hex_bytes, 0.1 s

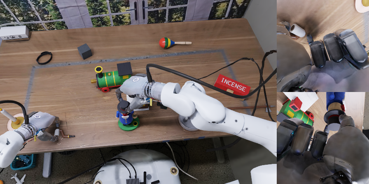R -50 694 347, -22 97 -10, 49 2 -87, 29, tips -45 -150 226, -43 -190 227, -17 -148 123, 4 -150 118, 19 -160 112. L -360 864 302, -6 100 -4, -13 4 99, 45, tips -73 132 225, -73 189 225, -34 144 125, -13 145 122, 3 153 113. Camera 879, 0 86 50, 100 0 0

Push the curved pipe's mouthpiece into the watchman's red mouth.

800800800800800800FFF8008008008008008008008008008008008008008008007FA7FF8108008008007F2800800800800800800800800800800800800800800800
